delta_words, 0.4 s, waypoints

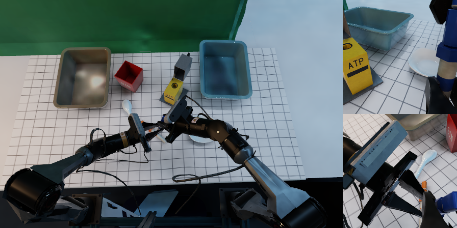R -19 667 208, -74 58 33, 52 19 84, 27. L -38 739 200, 88 26 39, 40 0 -92, 16. Camera 878, 1 94 33, 100 -1 0

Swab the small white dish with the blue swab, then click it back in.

R left 1 down 7 tipnear 1 open 1 L right 0 close 16
